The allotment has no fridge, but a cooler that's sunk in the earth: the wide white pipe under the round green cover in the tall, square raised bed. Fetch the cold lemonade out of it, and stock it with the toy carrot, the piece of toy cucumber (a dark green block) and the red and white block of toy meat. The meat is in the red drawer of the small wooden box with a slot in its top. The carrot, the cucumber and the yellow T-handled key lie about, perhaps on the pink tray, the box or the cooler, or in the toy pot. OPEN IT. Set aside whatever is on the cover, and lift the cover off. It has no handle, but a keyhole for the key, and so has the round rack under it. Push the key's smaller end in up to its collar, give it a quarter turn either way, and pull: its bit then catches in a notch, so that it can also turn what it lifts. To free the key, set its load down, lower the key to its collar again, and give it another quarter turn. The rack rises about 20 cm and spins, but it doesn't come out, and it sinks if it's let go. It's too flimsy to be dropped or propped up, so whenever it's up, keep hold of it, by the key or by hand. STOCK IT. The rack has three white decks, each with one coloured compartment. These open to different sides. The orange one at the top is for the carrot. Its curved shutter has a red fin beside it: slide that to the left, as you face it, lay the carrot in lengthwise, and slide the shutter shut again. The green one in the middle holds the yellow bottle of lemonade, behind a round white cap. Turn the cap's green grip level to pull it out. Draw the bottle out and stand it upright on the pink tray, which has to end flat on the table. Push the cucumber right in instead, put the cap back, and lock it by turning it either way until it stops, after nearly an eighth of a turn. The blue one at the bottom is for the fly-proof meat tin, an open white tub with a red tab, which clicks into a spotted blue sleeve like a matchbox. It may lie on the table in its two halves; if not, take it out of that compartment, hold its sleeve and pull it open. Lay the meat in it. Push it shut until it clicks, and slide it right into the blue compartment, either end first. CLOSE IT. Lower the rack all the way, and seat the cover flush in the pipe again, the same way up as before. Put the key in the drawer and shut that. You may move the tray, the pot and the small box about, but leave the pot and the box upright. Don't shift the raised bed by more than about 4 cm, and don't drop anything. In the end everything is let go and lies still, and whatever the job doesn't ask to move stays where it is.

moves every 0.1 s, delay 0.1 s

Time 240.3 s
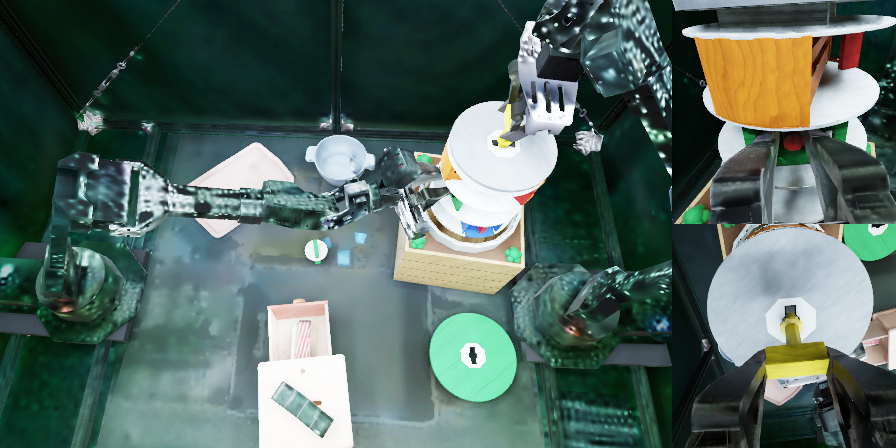C566 R561628345503600500488501401043 L551662343597501523523501403019

L500500500500500500481
L500501500500500501484
L500500501500500501485
L500500500500500500485
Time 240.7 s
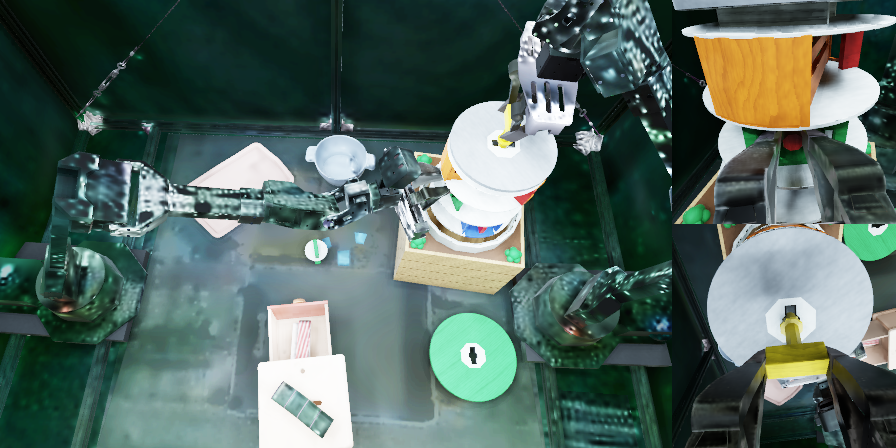C566 R561628345503600500488501401043 L551662343597502524523501403016

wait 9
L499500500
L498501499
L496499499
L495500497
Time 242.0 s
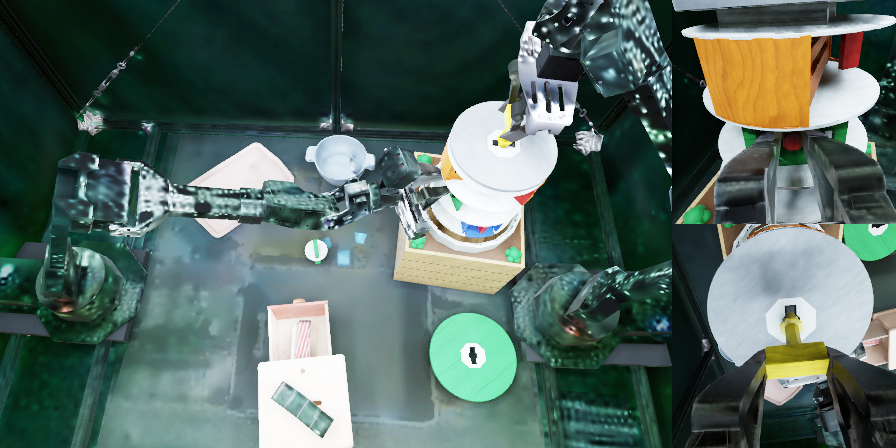C566 R561628345503600500488501401043 L551662343597501524524502403016

L493499497
L492499496
L491499495499499501490
L491498492
